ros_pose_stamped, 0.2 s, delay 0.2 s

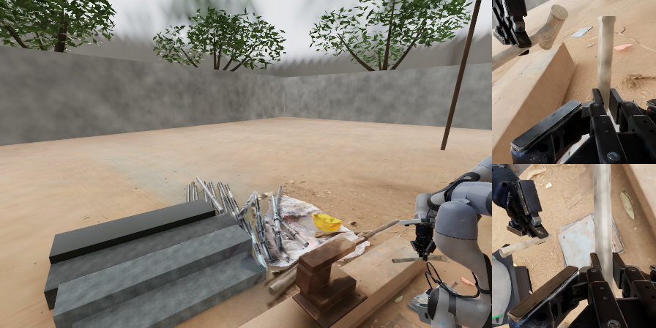R 356 243 199, -33 60 -73, 79 -25 -56, 18. L 225 351 139, 29 -93 -20, -90 -20 -38, 14. Camera 6 1533 981, 81 -52 -28, -54 -84 0
right_pose: {position: {x: 0.3565, y: 0.2425, z: 0.1990}, orientation: {x: -0.791, y: -0.491, z: -0.020, w: 0.364}}
right_gripper: {position: 0.0180}
left_pose: {position: {x: 0.2253, y: 0.3508, z: 0.1391}, orientation: {x: 0.522, y: -0.574, z: 0.572, w: 0.265}}
left_gripper: {position: 0.0139}

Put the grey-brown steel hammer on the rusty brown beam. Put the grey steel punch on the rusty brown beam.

right_pose: {position: {x: 0.4149, y: 0.1358, z: 0.1947}, orientation: {x: -0.706, y: -0.682, z: -0.123, w: 0.146}}
right_gripper: {position: 0.0004}
left_pose: {position: {x: 0.2598, y: 0.3575, z: 0.1776}, orientation: {x: 0.203, y: -0.858, z: 0.409, w: 0.235}}
left_gripper: {position: 0.0000}
